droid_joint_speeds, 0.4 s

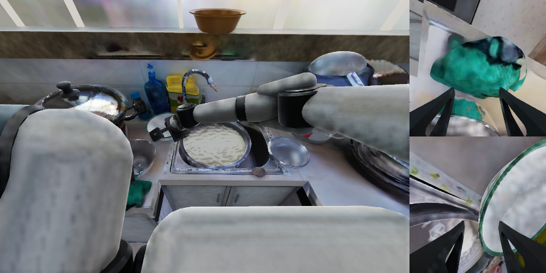R joints -67 -6 -85 -71 -5 35 -40, 530 186 65, 36 24 -90, 75 51 43, 50. L joints -32 106 -56 -129 -49 -34 -39, 291 340 51, 1 0 -100, -42 91 0, 64. Torso joints 600. Base. Camera 64 60 533, 70 -1 -72, -1 -100 1

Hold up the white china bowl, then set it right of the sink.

[0.07, -0.07, 0.00, 0.13, -0.05, -0.05, 0.01, 0.45, 0.06, -0.05, -0.01, 0.04, -0.05, 0.03, 0.02, 0.28, 0.000, 0.000, 0.000, 0.000]
